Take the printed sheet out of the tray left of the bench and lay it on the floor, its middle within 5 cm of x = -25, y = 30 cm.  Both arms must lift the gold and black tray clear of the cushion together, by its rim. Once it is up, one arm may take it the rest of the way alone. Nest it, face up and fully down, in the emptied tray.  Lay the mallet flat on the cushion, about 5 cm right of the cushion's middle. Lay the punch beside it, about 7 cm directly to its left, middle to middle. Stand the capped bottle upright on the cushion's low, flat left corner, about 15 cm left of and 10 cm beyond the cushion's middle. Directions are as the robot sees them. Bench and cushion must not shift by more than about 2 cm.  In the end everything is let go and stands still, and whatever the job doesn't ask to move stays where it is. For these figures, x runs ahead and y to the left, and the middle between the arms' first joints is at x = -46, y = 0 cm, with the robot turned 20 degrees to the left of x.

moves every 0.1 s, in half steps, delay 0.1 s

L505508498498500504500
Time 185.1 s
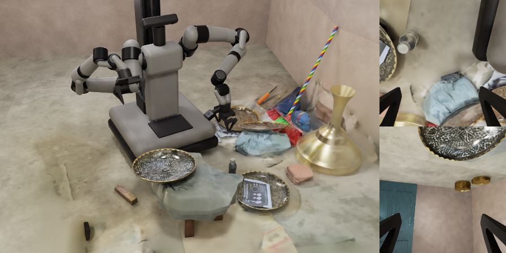C534 R439710601535562430589501546089e364724666 L541776652501600503450498587089e561687723

L511514497493498508500
L526532494488494518495
L540548497485492524495
L553564499481490531494e498502524
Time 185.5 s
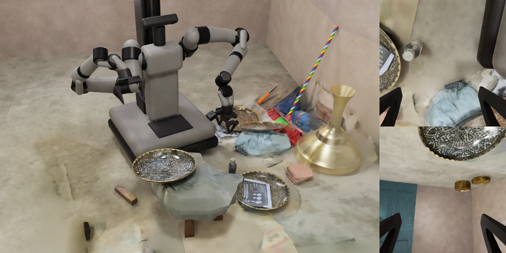C534 R439710601535562430589501546089e364724666 L544781648490599493449501586084e561688725

L552572501478490536500e500512516
L560568494477488535500
L555570495476490537500
L550572495476490537495
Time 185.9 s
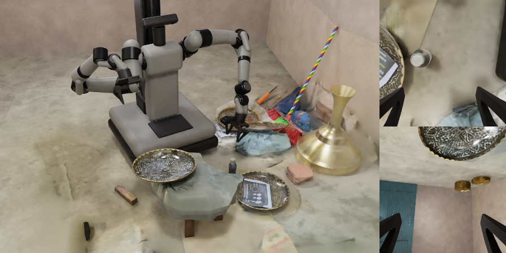C534 R439710601535562430589501546089e364724666 L554792647469593478445502583082e561692727

L547576493477490538495
L531568489478492536500
L523560492482494533500
L509544496487498525500
